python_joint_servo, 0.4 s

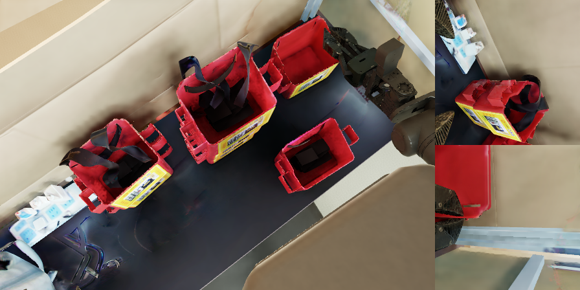R joints 18 -25 0 -73 -27 -21 9, 425 -419 128, 95 1 -30, 1 -100 0, 3. L joints 70 26 39 -126 27 3 -36, 226 382 260, 73 -38 -57, -46 -89 0, 95. Camera 179 50 992, 15 -9 -98, -51 -86 0
right.servo_j([0.313, -0.429, -0.008, -1.270, -0.476, -0.359, 0.157])
right.gripper.move(0.003)
left.servo_j([1.218, 0.450, 0.683, -2.192, 0.479, 0.056, -0.629])
left.gripper.move(0.095)

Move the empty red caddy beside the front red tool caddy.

right.servo_j([0.354, -0.447, -0.024, -1.353, -0.513, -0.312, 0.153])
right.gripper.move(0.000)
